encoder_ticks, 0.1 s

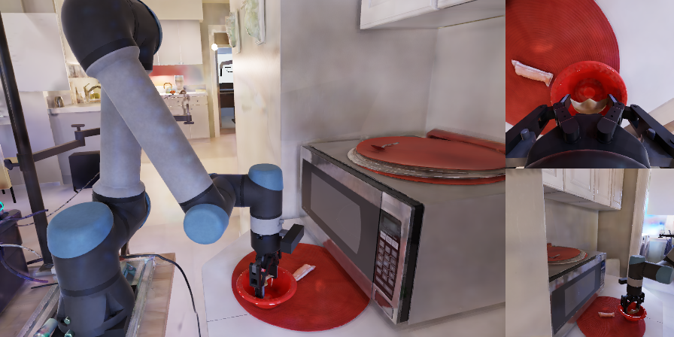R joints -194 -79 142 -152 -90 21, 382 42 46, 0 0 -100, -58 -82 0, 74. Camera 258 -603 552, 14 94 -30, 99 -15 -2
-160,1145,3660,316,1022,2288,74

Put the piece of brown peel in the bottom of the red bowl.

-160,1149,3661,311,1022,2287,79
